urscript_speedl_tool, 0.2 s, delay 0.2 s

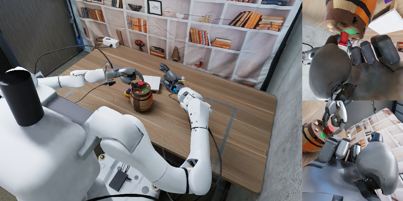R 52 636 822, -80 -30 52, -2 -85 -53, 48, tips -66 -135 233, -63 -195 232, -28 -136 138, -7 -141 132, 7 -152 120. L -59 778 843, 62 71 -33, 46 2 89, 20, tips -62 152 219, -63 184 220, -32 148 125, -15 158 120, 5 162 111. Camera 965, 0 73 68, 100 0 0

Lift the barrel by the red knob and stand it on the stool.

speedl(in_tool([0.000, 0.000, 0.000, 0.00, 0.00, 0.00]), a=5) # right
rq_move(120) # right
set_thumb([0.000, 0.000, 0.000]) # right
set_index([0.000, 0.000, 0.000]) # right
set_middle([0.000, 0.000, 0.000]) # right
set_ring([0.000, 0.000, 0.000]) # right
set_little([0.000, 0.000, 0.000]) # right
speedl(in_tool([-0.085, -0.002, -0.082, -0.01, -0.02, 0.02]), a=5) # left
rq_move(255) # left
set_thumb([0.000, 0.000, 0.000]) # left
set_index([0.000, 0.000, 0.000]) # left
set_middle([0.000, 0.000, 0.000]) # left
set_ring([0.000, 0.000, 0.000]) # left
set_little([0.000, 0.000, 0.000]) # left
